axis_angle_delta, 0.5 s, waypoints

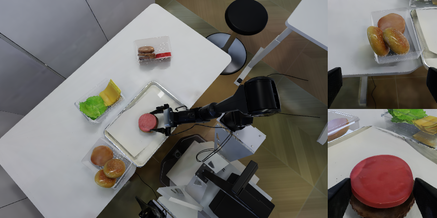R 270 -6 61, 64 67 -38, 71 -70 -4, 75. L 95 289 168, 80 3 -61, 0 -100 -6, 100. Camera 161 42 759, 16 -18 -97, -73 -68 1

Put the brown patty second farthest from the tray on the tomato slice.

right position: 0.0 -1.4 3.0; rotation: -0.73 -0.01 0.68 0.5; gripper: 10.0
